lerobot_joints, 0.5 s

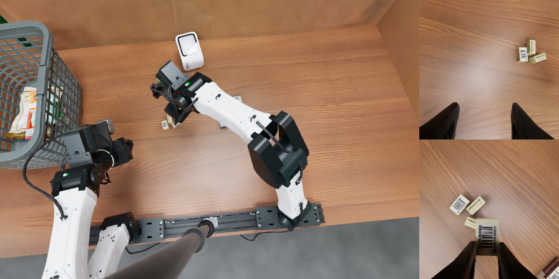R joints 40 119 98 -48 -3 -10, 372 73 120, 28 29 -91, 77 -64 3, 19. L joints 8 55 37 -40 13 -10, 250 243 141, 56 -16 -82, 14 -95 28, 45. Camera 20 -10 824, 32 -2 -95, -9 -100 -1
{"right_j1.pos": 40.5, "right_j2.pos": 118.7, "right_j3.pos": 97.8, "right_j4.pos": -47.8, "right_j5.pos": -2.9, "right_j6.pos": -9.5, "right_grip.pos": 19, "left_j1.pos": 8.4, "left_j2.pos": 54.8, "left_j3.pos": 36.5, "left_j4.pos": -39.5, "left_j5.pos": 12.8, "left_j6.pos": -9.8, "left_grip.pos": 44}

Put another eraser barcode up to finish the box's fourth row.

{"right_j1.pos": 29.9, "right_j2.pos": 112.2, "right_j3.pos": 89.1, "right_j4.pos": -51.1, "right_j5.pos": -11.5, "right_j6.pos": -30.1, "right_grip.pos": 8, "left_j1.pos": -0.2, "left_j2.pos": 72.4, "left_j3.pos": 47.9, "left_j4.pos": -42.1, "left_j5.pos": 11.3, "left_j6.pos": -19.7, "left_grip.pos": 43}
